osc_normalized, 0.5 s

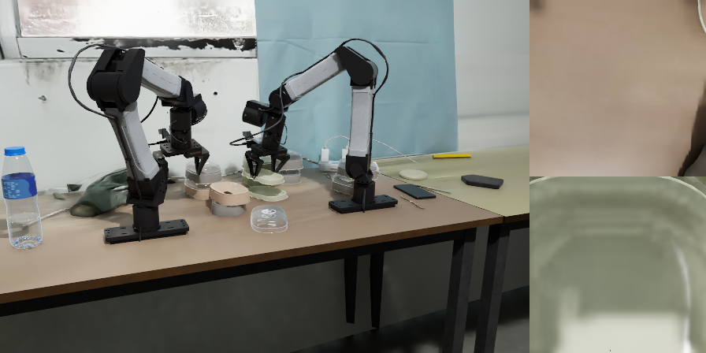R 220 -84 74, 22 13 -97, 39 -92 -4, 88. L 177 185 105, 24 -2 -97, 18 -98 7, 98. Camera -1132 434 429, 90 -35 -25, -36 -93 0

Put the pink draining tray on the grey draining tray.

[0.005, 0.006, -0.103, -0.050, 0.043, 0.000, -0.70, -0.003, -0.007, 0.000, 0.000, 0.008, -0.007, -1.00]
